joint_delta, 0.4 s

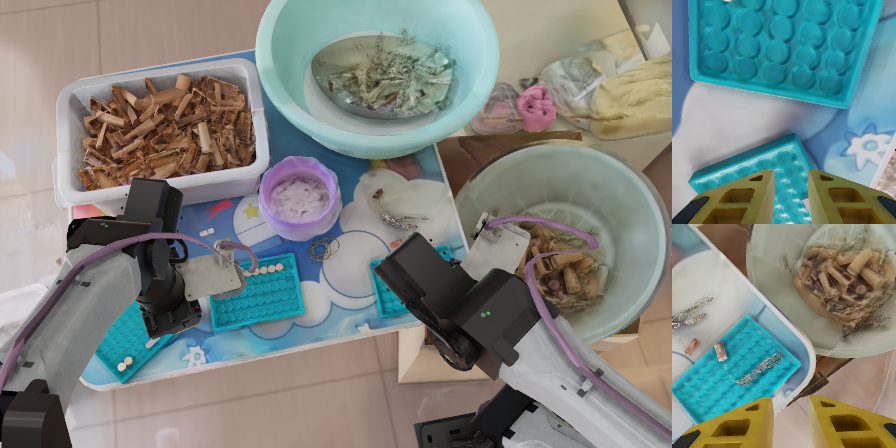R joints 33 54 42 -66 33 69, 184 -217 134, 44 -36 -82, -63 -77 0, 17. L joints -16 90 53 -53 2 61, 243 159 51, 0 -3 -100, -97 -23 1, 17. Camera -1 -12 857, 38 -7 -92, -18 -98 0

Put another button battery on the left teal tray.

R500500500500500500501 L437572591489514549501
